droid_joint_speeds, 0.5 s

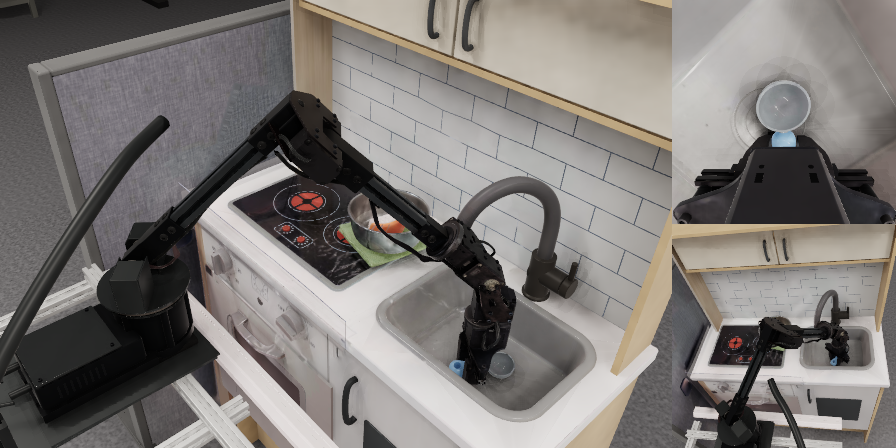R joints -39 47 -4 3 48 -4, 310 -249 13, -1 1 -100, -61 -80 0, 21. Camera -184 -579 658, 51 63 -59, 78 -63 0

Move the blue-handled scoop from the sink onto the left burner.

[-0.01, -0.15, 0.00, -0.03, 0.17, 0.02, 1.00]
